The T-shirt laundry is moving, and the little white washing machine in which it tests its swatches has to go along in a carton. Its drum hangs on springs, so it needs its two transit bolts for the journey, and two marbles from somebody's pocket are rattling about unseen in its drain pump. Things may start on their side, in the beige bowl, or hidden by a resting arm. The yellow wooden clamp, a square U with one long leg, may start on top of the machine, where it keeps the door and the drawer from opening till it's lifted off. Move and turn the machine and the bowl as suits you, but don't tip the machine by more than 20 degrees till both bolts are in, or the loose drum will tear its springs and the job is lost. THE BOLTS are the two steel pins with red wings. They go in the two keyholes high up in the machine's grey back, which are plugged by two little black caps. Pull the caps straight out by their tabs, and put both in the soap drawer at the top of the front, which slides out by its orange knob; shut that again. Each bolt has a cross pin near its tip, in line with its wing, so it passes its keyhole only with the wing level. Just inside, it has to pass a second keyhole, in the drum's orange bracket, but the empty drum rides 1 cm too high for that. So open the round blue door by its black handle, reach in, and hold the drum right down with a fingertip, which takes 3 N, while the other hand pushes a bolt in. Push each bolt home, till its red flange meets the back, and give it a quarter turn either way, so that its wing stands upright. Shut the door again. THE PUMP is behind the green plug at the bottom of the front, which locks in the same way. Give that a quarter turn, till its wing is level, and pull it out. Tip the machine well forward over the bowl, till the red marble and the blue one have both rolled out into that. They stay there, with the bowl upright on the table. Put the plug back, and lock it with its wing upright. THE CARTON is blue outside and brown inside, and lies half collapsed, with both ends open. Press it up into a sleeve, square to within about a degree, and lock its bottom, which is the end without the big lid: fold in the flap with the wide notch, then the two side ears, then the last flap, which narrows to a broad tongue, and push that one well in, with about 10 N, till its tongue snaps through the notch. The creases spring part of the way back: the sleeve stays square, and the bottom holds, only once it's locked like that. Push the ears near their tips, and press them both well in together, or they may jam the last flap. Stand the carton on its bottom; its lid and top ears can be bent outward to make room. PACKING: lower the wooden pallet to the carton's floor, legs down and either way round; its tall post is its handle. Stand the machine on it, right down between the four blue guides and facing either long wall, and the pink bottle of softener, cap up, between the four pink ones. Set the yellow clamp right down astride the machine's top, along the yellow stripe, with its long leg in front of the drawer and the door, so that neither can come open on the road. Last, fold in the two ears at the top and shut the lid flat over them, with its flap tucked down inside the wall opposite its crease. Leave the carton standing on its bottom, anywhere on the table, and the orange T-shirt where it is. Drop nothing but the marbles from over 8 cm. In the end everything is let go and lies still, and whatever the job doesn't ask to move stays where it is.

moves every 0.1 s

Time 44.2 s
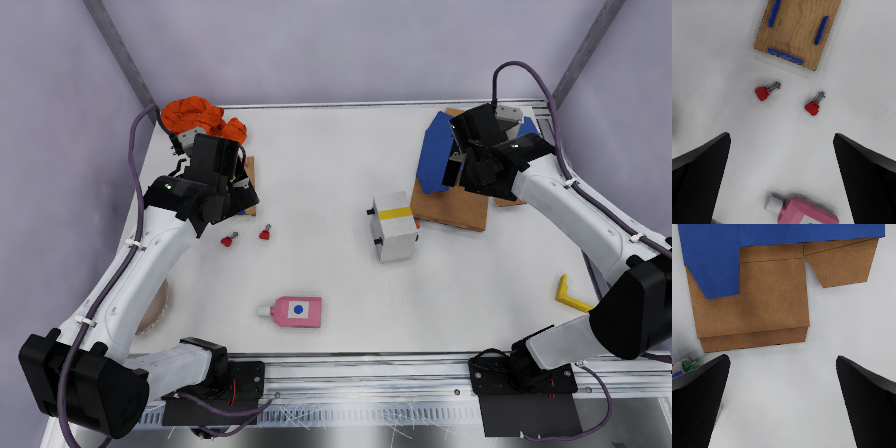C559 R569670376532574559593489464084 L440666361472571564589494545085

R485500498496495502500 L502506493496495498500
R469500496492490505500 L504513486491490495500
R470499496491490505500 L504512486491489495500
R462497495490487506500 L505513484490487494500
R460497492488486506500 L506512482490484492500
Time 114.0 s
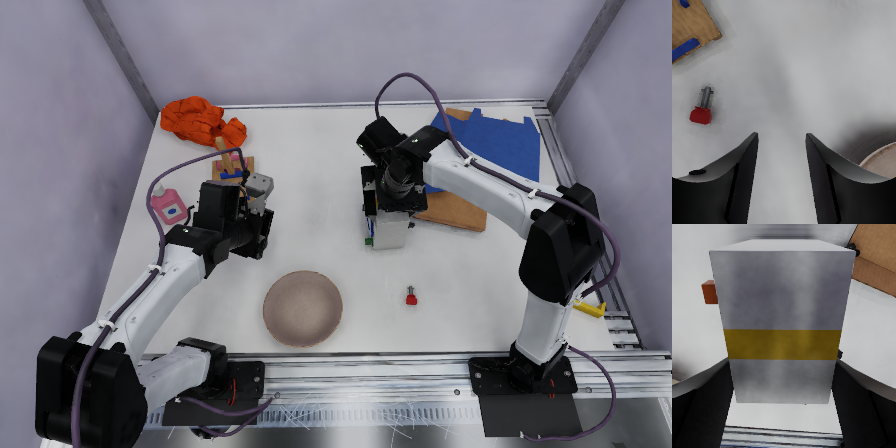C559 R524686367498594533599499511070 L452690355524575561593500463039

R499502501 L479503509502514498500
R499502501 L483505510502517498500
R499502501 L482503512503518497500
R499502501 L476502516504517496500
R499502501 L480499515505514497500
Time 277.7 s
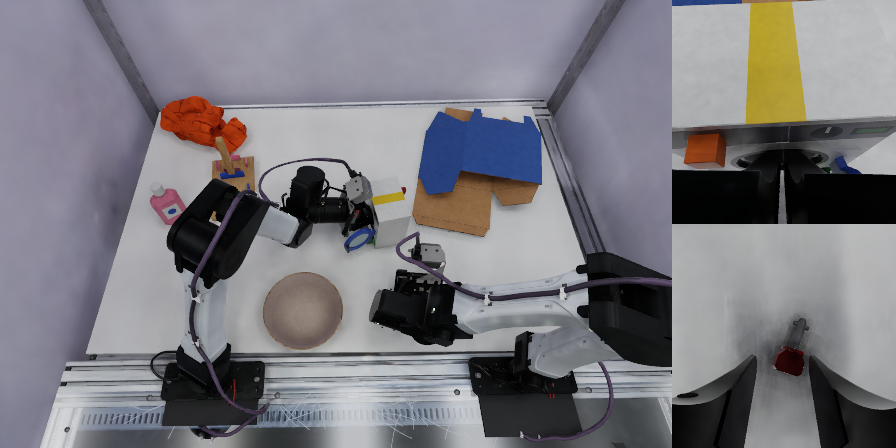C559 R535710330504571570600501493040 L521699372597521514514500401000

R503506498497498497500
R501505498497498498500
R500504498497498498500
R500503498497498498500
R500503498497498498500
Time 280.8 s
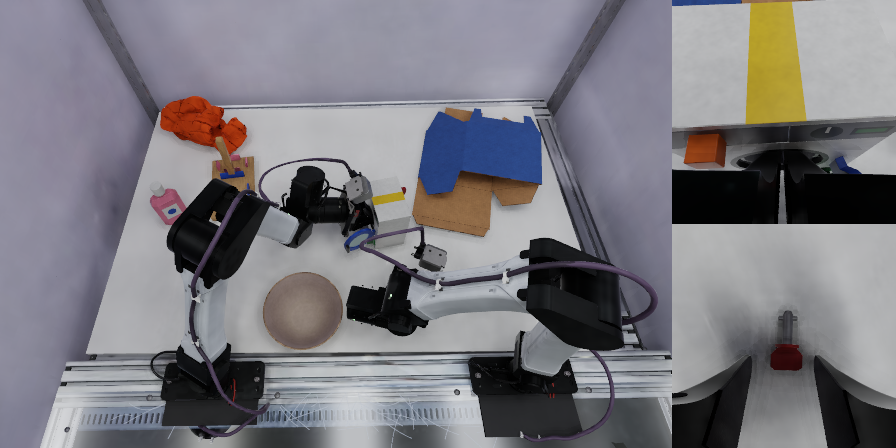C559 R535711329529574561590500457048 L521699372597521514514500401000

R504497502502503498500
R503501502501502498500
R503500502501502498500
R503500502501502498500
R502498502
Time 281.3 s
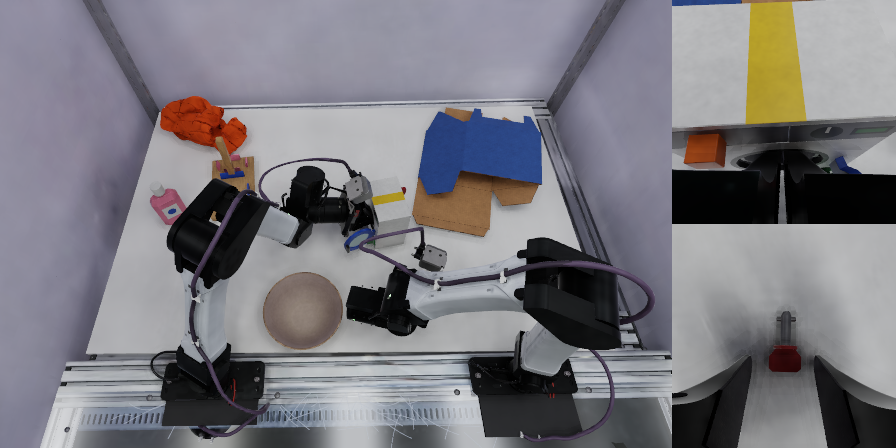C559 R535711329530574560590499457048 L521699372597521514514500401000

R502498502
R502498502
R502498502
R502498502
R502498502
R502498501
R502498501
R502498501
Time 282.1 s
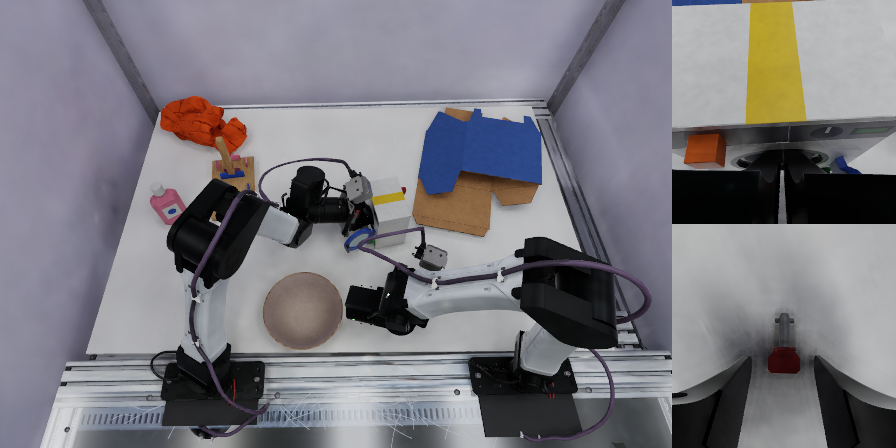C559 R535711330531574560589499455048 L521699372597521514514500401000

R501498501
hold
hold
hold
hold
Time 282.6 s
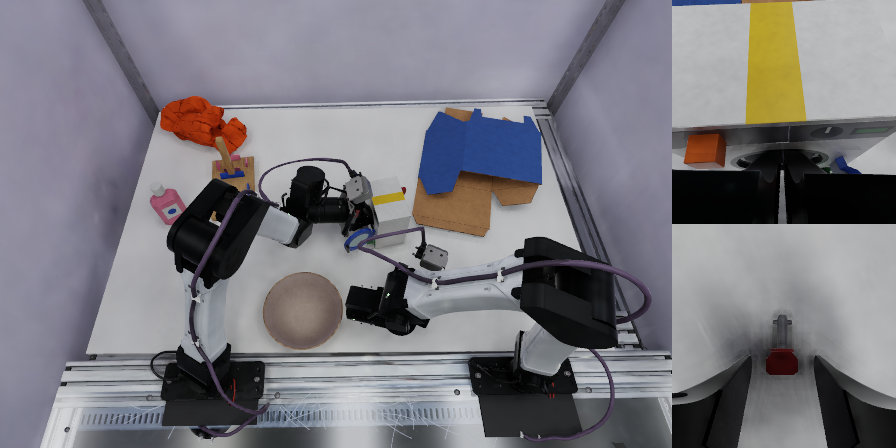C559 R536711330532573560589498455048 L521699372597521514514500401000

hold
hold
R499500500500500500491
R499500500500500500491
R499500500500500500493
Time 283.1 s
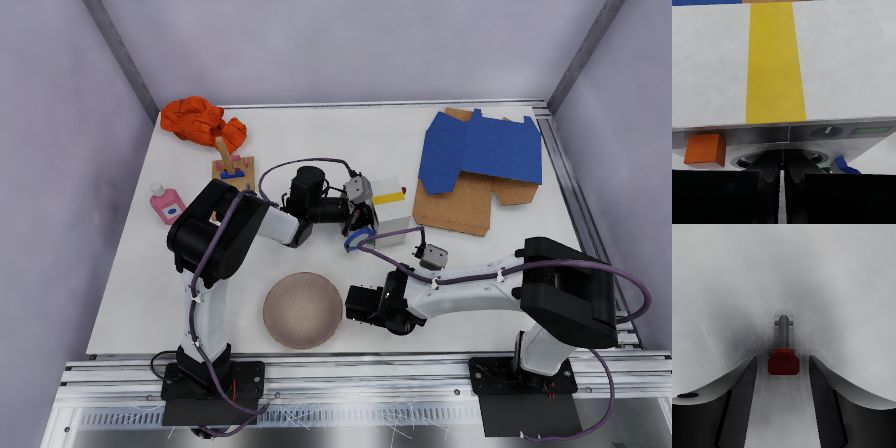C559 R536711330532573561589498455040 L521699372597521514514500401000

hold
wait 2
R500501499500500500490
R500500499500500500490
R500500500500500500493
hold
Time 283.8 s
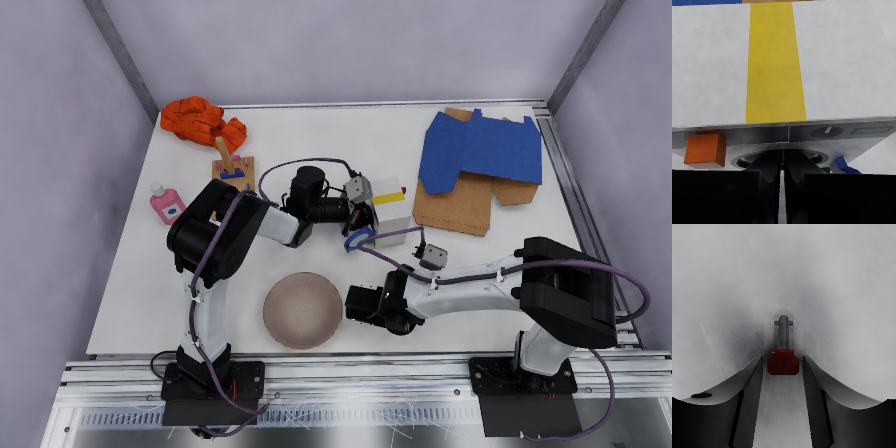C559 R536711330532573561589498455030 L521699372597521514514500401000

hold
hold
R500500500500500500491
R500500500500500500491
R500500500500500500493
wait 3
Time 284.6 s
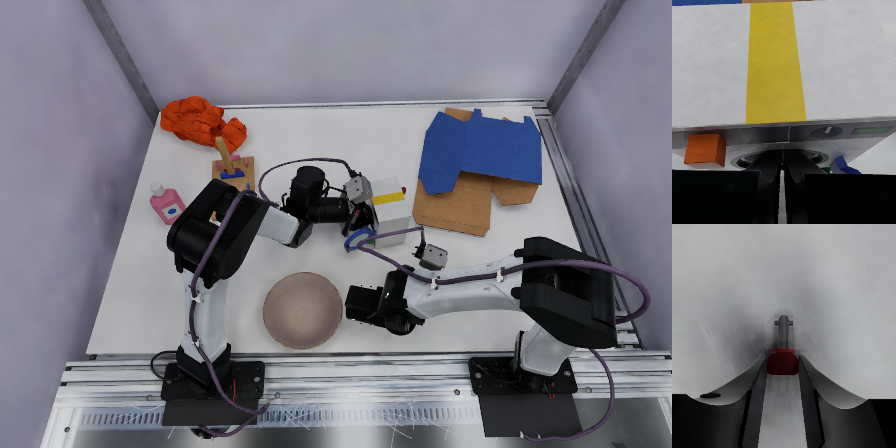C559 R536711330532573561589498455023 L521699372597521514514500401000

R500500500500500500477
R500500500500500500477
R500500500500500500479
R500500500500500500479
R500500500500500500479
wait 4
R507487498499498496490 L501502500
R515474496497496492490 L501505501501500499500
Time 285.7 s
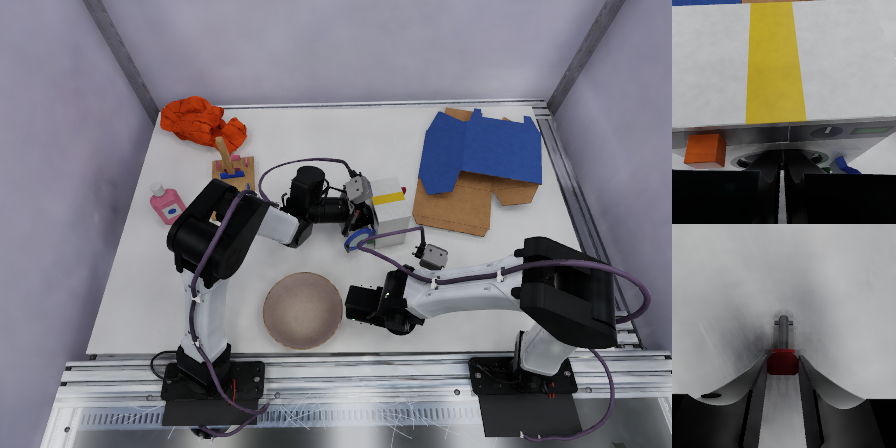C559 R536710330533573560589497455023 L521699372597521514514500401000

R521462494496494488490 L501507502
R520464495496494489490 L501507502
R510460498498490494490 L501512501
R501459502500487498490 L500516499
R493454506501484502490 L499520498498500501500
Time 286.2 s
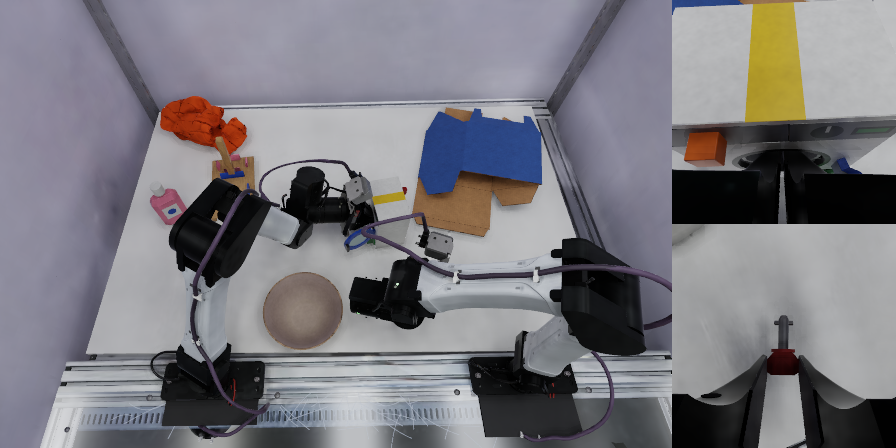C559 R539698330533572561592491462023 L521700373597520514514502401000

R492463506501486502490 L499519498
R496462508502486503490 L499517497497500502500
R499463509502485502490 L498517497497500502500
R501464509503486503490 L498517497497500502500
R500462514503482503490 L498517497497500502500
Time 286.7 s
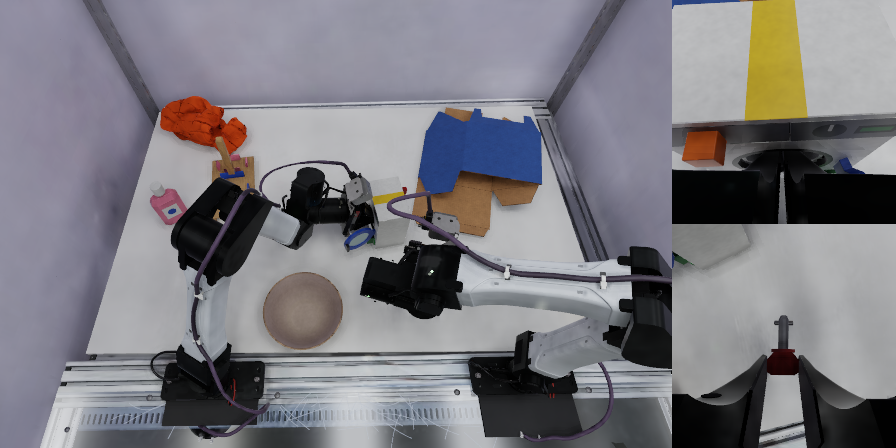C559 R537684332519572567597497476023 L522700373597519514514503401000

R500464516503477501490 L498517496496500502500
R500469519503472500490 L498517496496500502500
R499473519503469500490 L497516496496499503500
R497482518502467500490 L497515496495499503500
R495490516501465499490 L496514496495499503500
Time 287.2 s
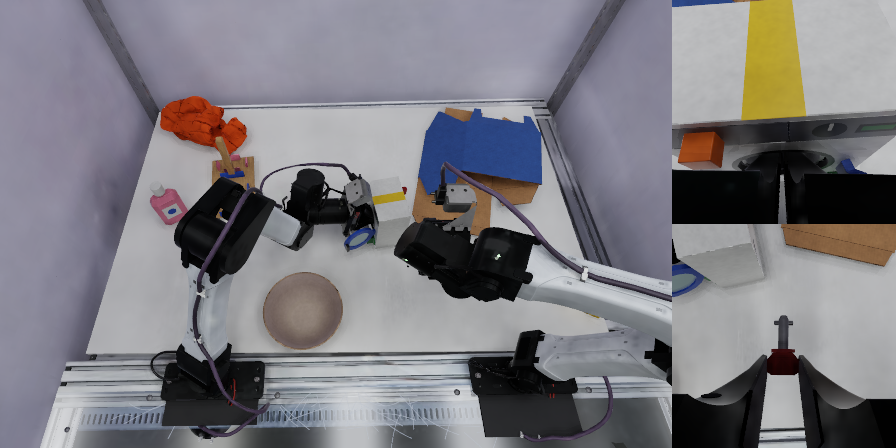C559 R542673339502569573600497500023 L522700373598518514513504401000

R492495517501464500490 L496514496495499503500
R488496517502462502490 L496514496495499504500
R486495518503461504490 L497514496495499504500
R483494519504460505490 L496514496494498504500
R482493519505459506490 L496514497494498504500
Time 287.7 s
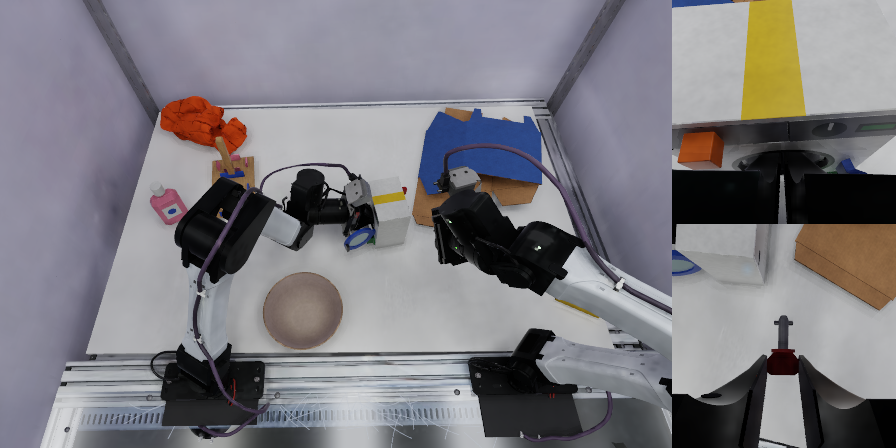C559 R547673346482571568595495531023 L522700373598517513513504401000

R480492519506458507490 L497513497495499503500
R480492519506457507490 L497512496495499503500
R480490519507457508490 L497512496495499503500
R480490519508457509490 L497512496495499503500
R479489519509457509490 L497512496495499503500
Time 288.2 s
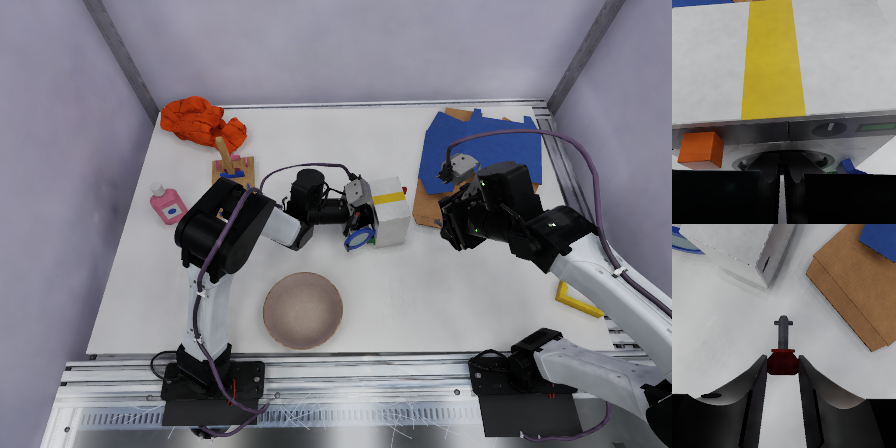C559 R550676352460573555580498560023 L522700373598517513513504401000

R479485520510457511490 L497512496495499503500
R479480522512457512490 L497512496495499503500
R480478523513457513490 L497512496495499503500
R482481519512457512490 L497512496495499503500
R484486515511458512490 L497512496495499503500
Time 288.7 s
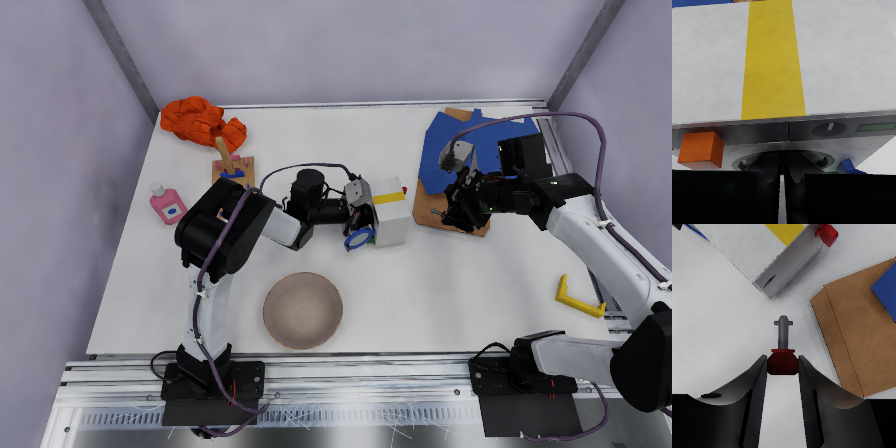C559 R551676361439570537553501585023 L522700373598517513513504401000

R486488513510458512490 L497512496495499503500
R487492511509459513490 L497512496495499503500
R488494510509460513490 L497512496495499503500
R488500508508461514490 L497512496495499503500
R489504505507463515490 L497512496495499503500
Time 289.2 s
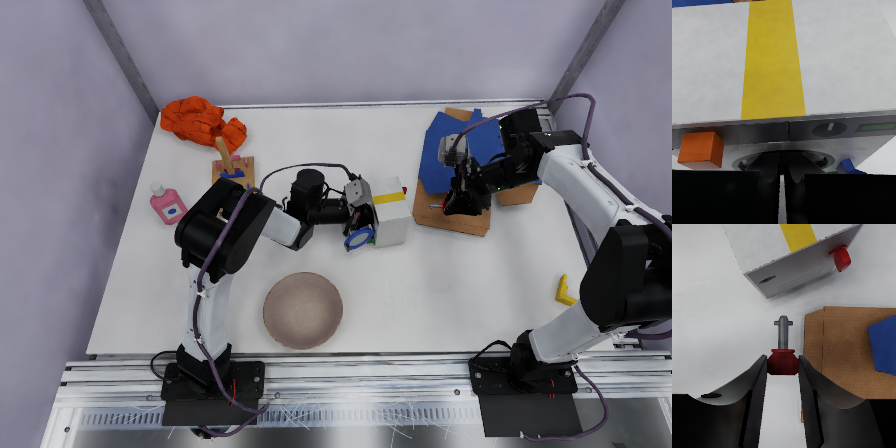C559 R552680368428568510517503599023 L522700373598517513513504401000

R487508502507465515490 L497512496495499503500
R486510498508468515490 L497512496495499503500
R484506496508474515490 L497512496495499503500
R482502496507481515490 L497512496495499503500
R480497499506487514490 L497512496495499503500
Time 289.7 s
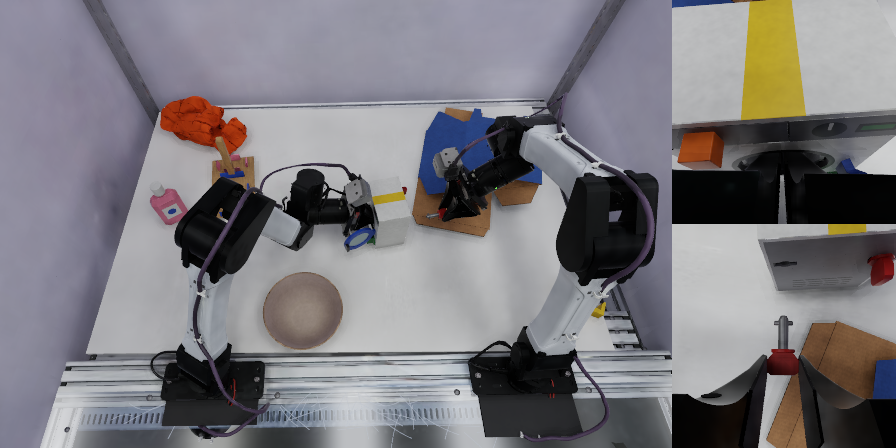C559 R552689369426566488485502599023 L522700373598517513513504401000

R479495501505491514490 L497512496495499503500
R480494503504494513490 L497512496495499503500
R479494502503496513490 L497512496495499503500
R477493501502497513490 L497512496495499503500
R476492501502498512490 L497512496495499503500
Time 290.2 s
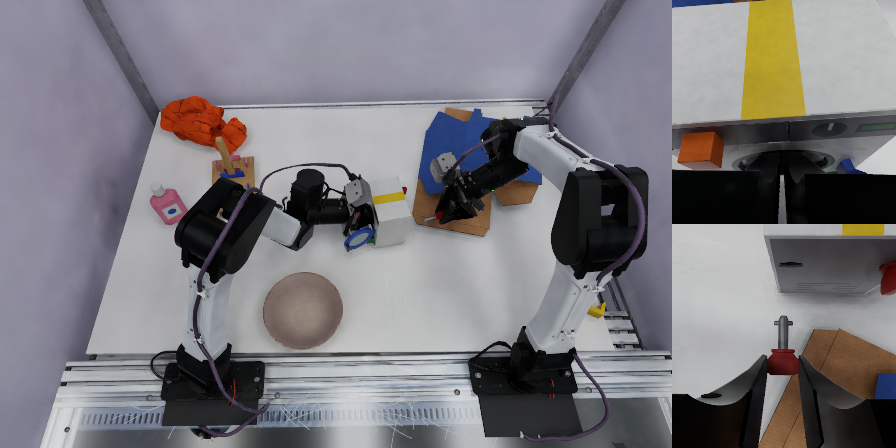C559 R551692368426565484479501598023 L522700373598517513513504401000

R476492501502498512490 L497512496495499503500
R478491502502499512490 L497512496495499503500
R481491502502500512490 L497512496495499503500
R483491503502501512490 L497512496495499503500
R483491503502501512490 L497512496495499503500
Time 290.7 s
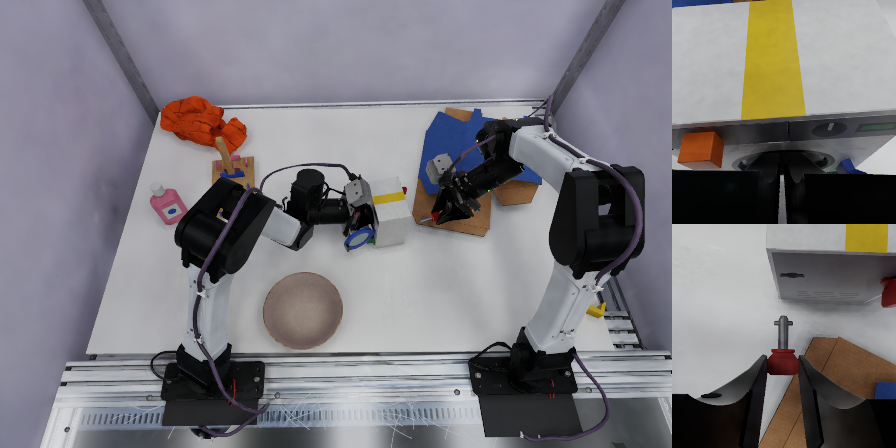C559 R549692368426565483477500597023 L522700373598517513513504401000

R483491502501501512490 L497512496495499503500
R484491501501501512490 L497512496495499503500
R485491500500501511490 L497512496495499503500
R487492499500501509490 L497512496495499503500
R490493499500500507490 L497512496495499503500
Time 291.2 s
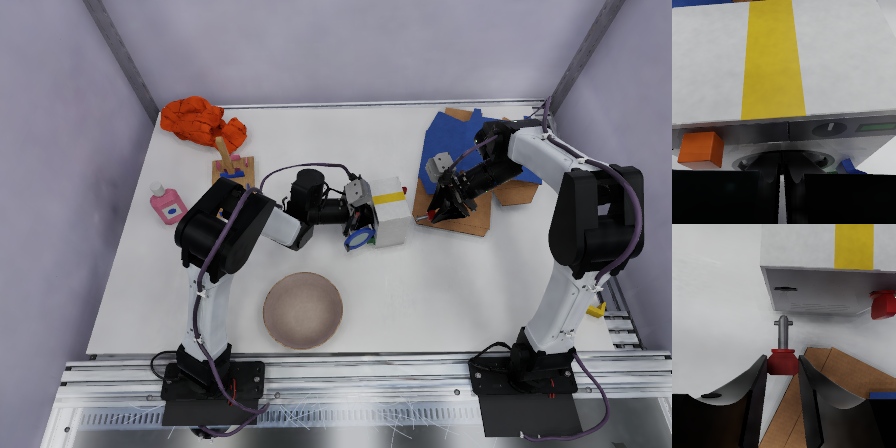C559 R546691369422560484478498598023 L522700373598517513513504401000

R493494500500500505490 L497512496495499503500
R496495500500500504490 L497512496495499503500
R499497500 L497512496495499503500
L497512496495499503500
L497512496495499503500
